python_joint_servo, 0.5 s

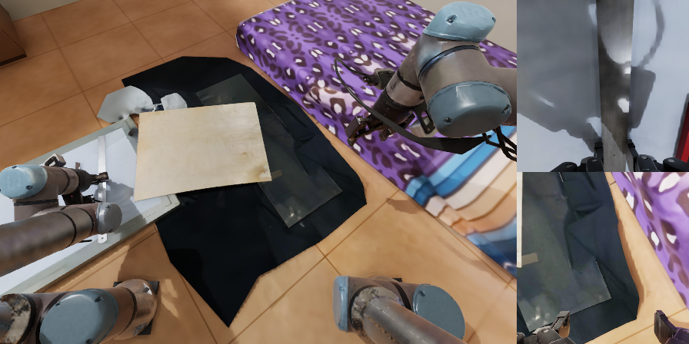R joints 83 -102 109 -97 -90 -195, 413 -299 271, -1 0 -100, 16 -99 0, 88. L joints 94 -86 149 -177 -83 -11, 400 577 47, 41 15 -90, -29 96 3, 26. Camera 84 9 758, 44 -2 -90, -1 -100 1
right.servo_j([1.453, -1.782, 1.900, -1.695, -1.573, -3.405])
right.gripper.move(0.088)
left.servo_j([1.635, -1.504, 2.592, -3.084, -1.447, -0.185])
left.gripper.move(0.026)

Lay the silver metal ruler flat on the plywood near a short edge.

right.gripper.move(0.087)
left.servo_j([1.577, -1.700, 2.535, -2.824, -1.423, -0.239])
left.gripper.move(0.000)
